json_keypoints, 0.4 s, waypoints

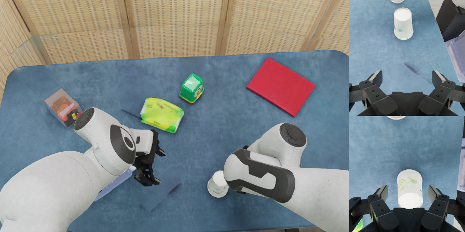R 321 -163 117, 4 24 -97, -99 17 0, 70. L 344 80 152, -10 -53 -84, -99 17 0, 85. Camera -21 49 1121, 49 -2 -87, -4 -100 0
{"right": {"points": [316.1, -191.5, 232.9, 365.3, -170.3, 116.5, 276.6, -155.3, 116.5]}, "left": {"points": [355.2, 144.3, 253.0, 292.1, 89.3, 152.3, 395.4, 71.5, 151.8]}}

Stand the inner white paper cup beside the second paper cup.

{"right": {"points": [317.7, -148.7, 226.9, 366.9, -128.0, 110.4, 278.3, -112.6, 110.5]}, "left": {"points": [355.3, 144.3, 252.9, 292.1, 89.4, 152.3, 395.5, 71.5, 151.8]}}
